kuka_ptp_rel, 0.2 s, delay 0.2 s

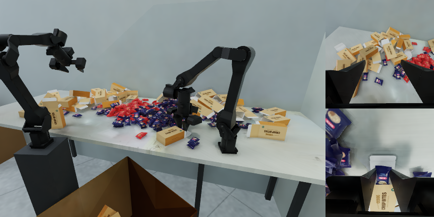R joints 54 85 45 -51 -1 105, 125 -221 27, -2 0 -100, -77 -64 2, 27. L joints 0 70 73 -45 0 -1, 350 399 271, 74 -1 -67, 0 -100 2, 86. Camera -599 -159 405, 94 4 -35, 5 -100 0

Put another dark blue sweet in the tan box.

R: PTP_REL {A1 0.20, A2 -0.20, A3 -0.15, A4 0.17, A5 0.15, A6 0.28}
R: GRIP(22.4)
L: GRIP(86.0)
